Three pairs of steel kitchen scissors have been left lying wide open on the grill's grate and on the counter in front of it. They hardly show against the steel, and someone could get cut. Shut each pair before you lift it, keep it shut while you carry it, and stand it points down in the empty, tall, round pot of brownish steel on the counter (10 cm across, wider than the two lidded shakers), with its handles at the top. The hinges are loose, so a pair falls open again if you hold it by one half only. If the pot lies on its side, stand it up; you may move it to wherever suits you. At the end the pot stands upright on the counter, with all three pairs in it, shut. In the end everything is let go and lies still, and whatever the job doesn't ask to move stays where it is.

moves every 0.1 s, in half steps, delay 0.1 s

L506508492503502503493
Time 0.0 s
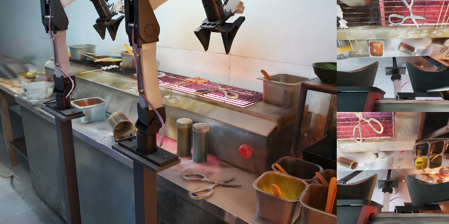C518 R541537517536588531566500425087 L430540640535589528567497426087

L512516486507506507493
L525536465515512516489
L534544446526518522493
L539560425536522529489
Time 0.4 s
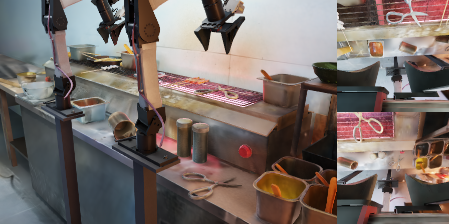C518 R541537517536588531566500425087 L435548635530591528560505420074

L539570422543522534492
L539582425550522535489
L539586430556522533493
L536588436560522526489
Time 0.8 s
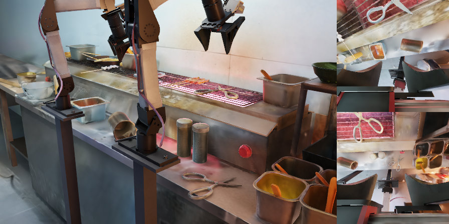C518 R541537517536588531566500425087 L444564618520589541537532413060

L538590439562524519492
L534600437563524517489
L529602434565526516493
L527598433565526516489
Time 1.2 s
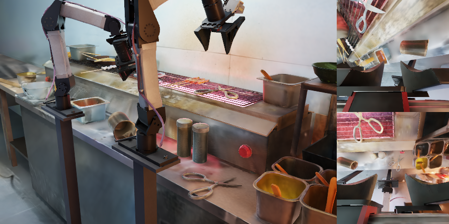C518 R541537517536588531566500425087 L451583604521577561514559421047

L530592430566526515492
L537582432565524513492
L542576430563522512500
L554568429556522507500
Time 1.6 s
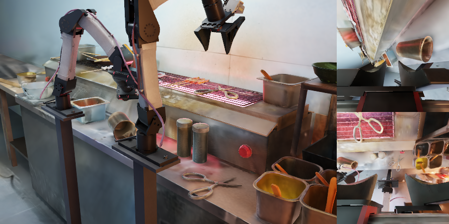C518 R541537517536588531566500425087 L454600592520560577490580441037

L563566427551522501500
L554572435547522500500
L544580442542524501500
L532576458534522498500
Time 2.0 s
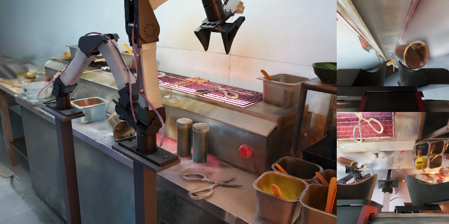C518 R541537517536588531566500425087 L459614582524539589472591468036

L525570471528520498500
L519546485519514493500
L514530495512512492500
L514510495505508490500
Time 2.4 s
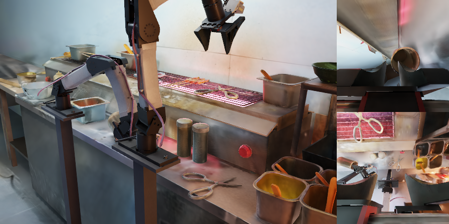C518 R541537517536588531566500425087 L460626580529526592466593485036

L514502492502508493500
L513502490502506493500
L512500492502506496500
L510500493502504496500
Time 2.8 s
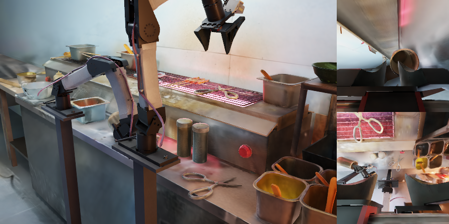C518 R541537517536588531566500425087 L461627580531525592468594486036

L509500492
L509502492
L506500494
L503500497
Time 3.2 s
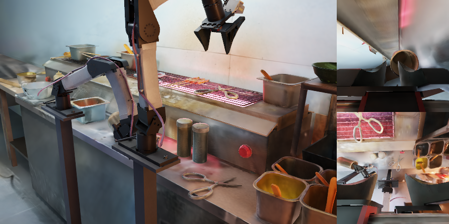C518 R541537517536588531566500425087 L462627579533524592469594487036

hold
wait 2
L496500507
L491500514
L485500531
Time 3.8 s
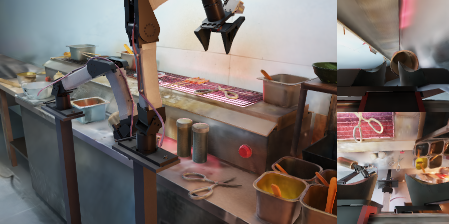C518 R541537517536588531566500425087 L462627579533523591470594487036

L479498548
L480488552
L487476553
L496470542
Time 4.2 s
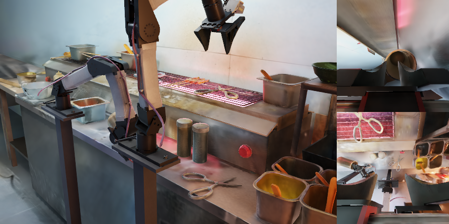C518 R541537517536588531566500425087 L458631585535523591469594488036

L499470534
L501474521
L502476514
L503478511499498499486
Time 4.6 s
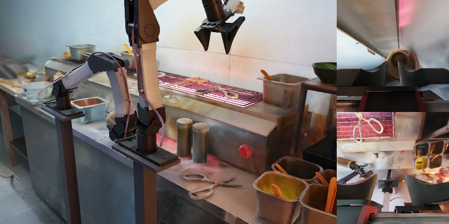C518 R541537517536588531566500425087 L457630588534523591468594489036

L504478510497498497486
L504478510497498497480
L504478510497498497487
L503484509497496497482
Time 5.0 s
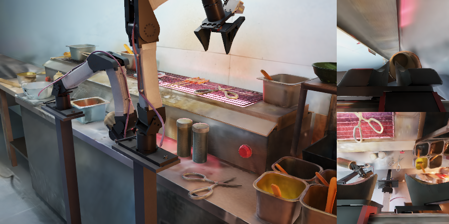C518 R541537517536588531566500425087 L457629589535523591468594489014

L500494506497498500489
L500498503500500500495
L499498501500500500495
L500492500500500500495
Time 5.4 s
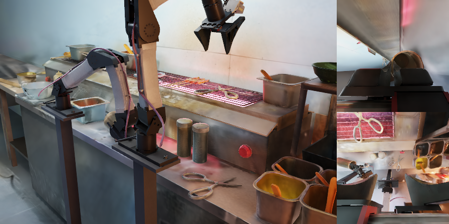C518 R541537517536588531566500425087 L457627590534523591468594488005

L500484500
L501472499
L501462499
L504468499
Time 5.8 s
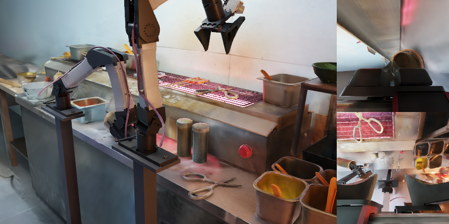C518 R541537517536588531566500425087 L457625590533525591469594485004

L504478499
L504484502506504503496
L503486503507504504496
L503486503507504504496
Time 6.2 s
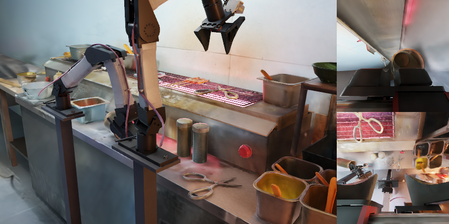C518 R541537517536588531566500425087 L457624589533526591471594484004

L503486503507504504496
L503488503507504504496
L504488502506504503496
L504490502506504503496
L506490500504504502496
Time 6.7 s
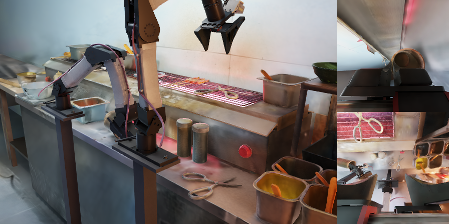C518 R541537517536588531566500425087 L457624589532525591470594485004

L506492500504504502496
L503494500
hold
hold
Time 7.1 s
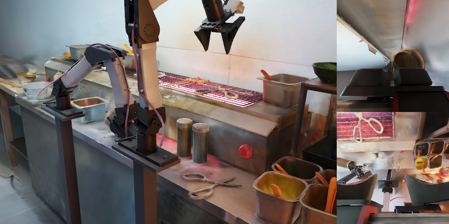C518 R541537517536588531566500425087 L457623590534524591469594487004

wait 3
L500508500
L501516499
L500522500
L501528499
L500528500
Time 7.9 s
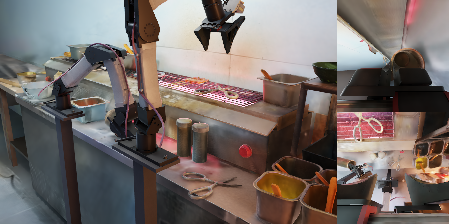C518 R541537517536588531566500425087 L458623589534524591470594486004

L499528501
L499528501503500503514
L499526501503500503512
L497528500500498503520
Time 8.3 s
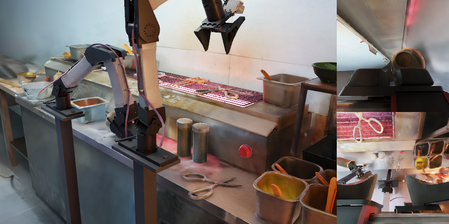C518 R541537517536588531566500425087 L459622590536522591468594489016

L493534498497496500511
L489538505494490497506
L487534512493486498500
L485524519493480496500
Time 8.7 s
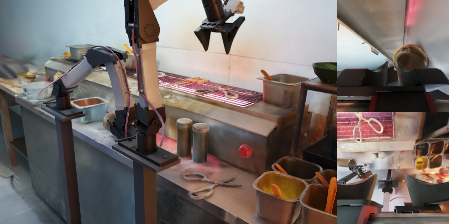C518 R541537517536588531566500425087 L458623590536521591467594491026

L487524524492476494500
L482526522490476493500
L481526518490476493500
L484524509489482494490
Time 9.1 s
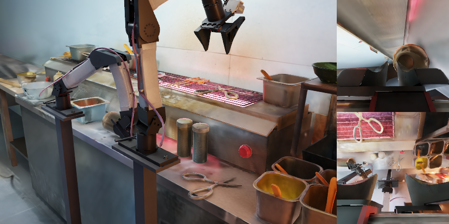C518 R541537517536588531566500425087 L458623594529520594467594490026

L486526502490486493490
L486524500490490495487
L489522500492492494492
L489520500493492496486
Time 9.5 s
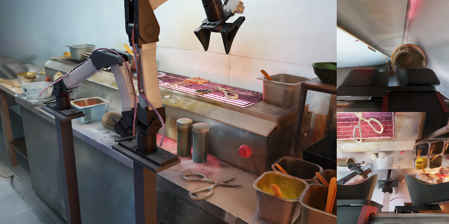C518 R541537517536588531566500425087 L457624595525521594468594487012

L489518500494492497489
L490516501494494497493
L492512500496494498500
L494502500496496498500
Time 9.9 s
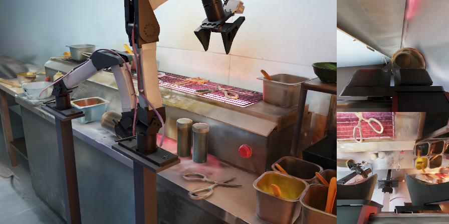C518 R541537517536588531566500425087 L457626595524522594470594486004

L496494498
L496480498
L496466498
L497468500
